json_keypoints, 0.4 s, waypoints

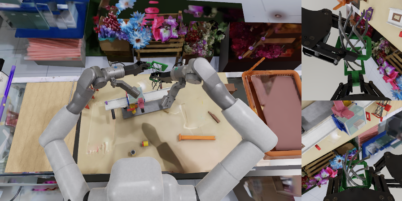R 510 -82 306, 36 50 -79, 7 82 56, 53. L 572 -38 317, 42 -82 -39, -7 40 -91, 14. Camera 41 -40 1125, 40 -1 -92, -3 -100 -1
{"right": {"points": [467.1, -142.0, 400.0, 507.4, -111.9, 285.1, 512.9, -51.6, 326.1]}, "left": {"points": [521.7, 60.1, 363.7, 571.3, -31.3, 301.4, 573.6, -44.9, 332.5]}}

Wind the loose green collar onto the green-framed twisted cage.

{"right": {"points": [471.1, -135.6, 406.6, 512.5, -95.9, 299.9, 514.9, -68.0, 316.1]}, "left": {"points": [518.6, 53.2, 376.6, 568.0, -37.1, 314.1, 569.1, -46.5, 331.8]}}
